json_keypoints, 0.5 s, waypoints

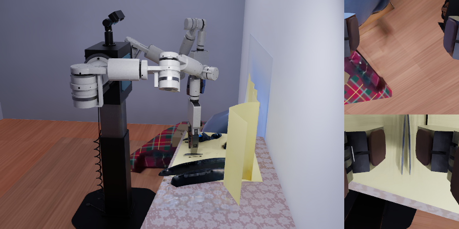R 453 -53 34, -1 0 -100, 21 -98 0, 41. L 443 432 218, -8 -4 -100, -64 -77 8, 102. Camera 523 -1774 866, -10 93 -34, 99 11 0
{"right": {"points": [454.3, -53.0, 153.7, 446.5, -23.3, 33.8, 459.6, -82.8, 33.7]}, "left": {"points": [452.5, 436.4, 337.3, 404.3, 385.1, 222.5, 482.0, 478.7, 213.0]}}

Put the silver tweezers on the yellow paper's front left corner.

{"right": {"points": [453.0, -52.8, 131.0, 445.2, -22.9, 11.1, 458.2, -82.2, 10.8]}, "left": {"points": [452.3, 436.2, 337.3, 404.3, 385.0, 222.5, 481.9, 478.6, 213.0]}}
